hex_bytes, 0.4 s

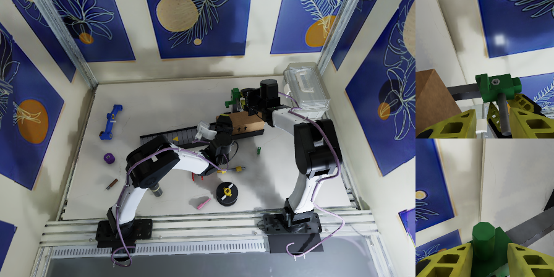R 123 781 691, -46 48 74, 10 86 -50, 27. L 37 784 584, 6 6 100, 16 -99 5, 25. Camera 941, -3 85 53, 100 3 0

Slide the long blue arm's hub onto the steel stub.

7D57FC6D97F9807808B5DADF7707A78AF75B9EFBE1
